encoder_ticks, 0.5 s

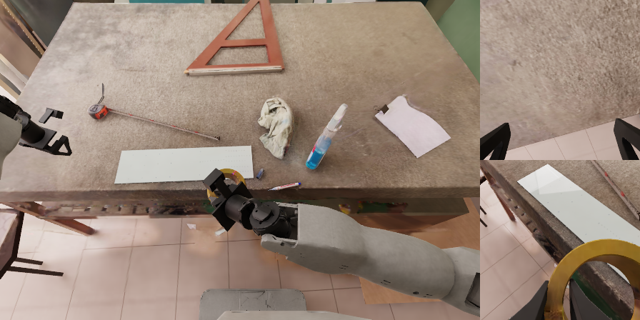R joints -26 -34 71 123 -55 -41 -34, 385 127 208, 50 60 -62, 77 -64 0, 18. L joints 32 53 -26 -48 -11 49 67, 589 682 115, 7 -3 -100, -30 -95 1, 89. Torso joints -227. Base. Head 0 61. Camera 162 61 796, 49 0 -87, 0 -100 0
1757,1665,2855,3442,1417,1584,1658,18,2416,2651,1754,1500,1926,2609,2815,89,-227,0,0,2048,2048,2738

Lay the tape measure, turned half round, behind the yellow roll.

1757,1665,2856,3442,1417,1585,1658,0,2416,2651,1754,1500,1926,2609,2815,89,-227,26,-2,2048,2048,2739
